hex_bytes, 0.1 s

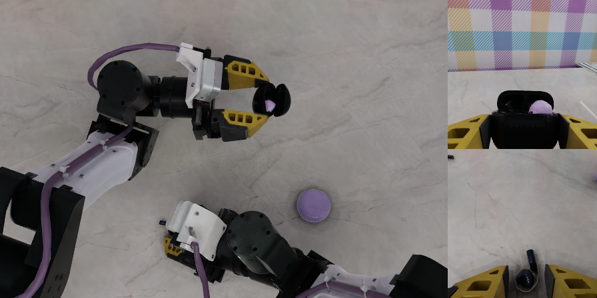R -70 765 102, -82 48 32, 37 0 93, 29. L 51 654 264, 100 -7 -7, -7 -2 -100, 49. Camera 780, 0 96 29, 100 0 0

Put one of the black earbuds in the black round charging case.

7F97FC7FB800800800AFB800800800800800800EF0
